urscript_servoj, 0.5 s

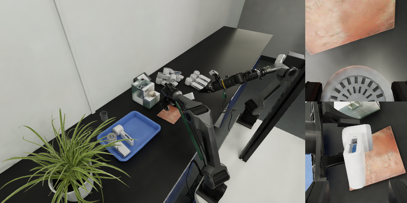R joints 47 71 -49 -43 33 94, 282 -97 227, 77 25 -59, -8 -88 -47, 39. L joints -27 129 -110 -33 59 -90, 429 -35 111, 12 -56 -82, 95 -17 26, 55. Camera 0 741 842, 48 -60 -64, -78 -62 0
servoj([0.8220, 1.2329, -0.8487, -0.7476, 0.5692, 1.6327]) # right
rq_move(152) # right
servoj([-0.4633, 2.2578, -1.9202, -0.5740, 1.0279, -1.5645]) # left
rq_move(111) # left

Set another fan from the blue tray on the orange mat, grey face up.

servoj([0.8206, 1.2682, -0.8426, -0.7762, 0.5560, 1.6254]) # right
rq_move(153) # right
servoj([-0.4634, 2.2578, -1.9199, -0.5740, 1.0294, -1.5652]) # left
rq_move(218) # left
